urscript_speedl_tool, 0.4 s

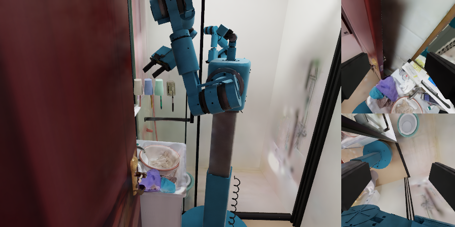R 322 236 1615, -2 100 -4, 40 5 92, 72. L -97 151 992, -70 56 -44, -63 -20 75, 72. Camera 795, 0 34 94, 100 0 0

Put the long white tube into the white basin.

speedl(in_tool([0.000, 0.000, 0.000, 0.00, 0.00, 0.00]), a=5) # right
rq_move(0) # right
speedl(in_tool([-0.056, 0.040, -0.019, -0.05, 0.30, -0.11]), a=5) # left
rq_move(0) # left
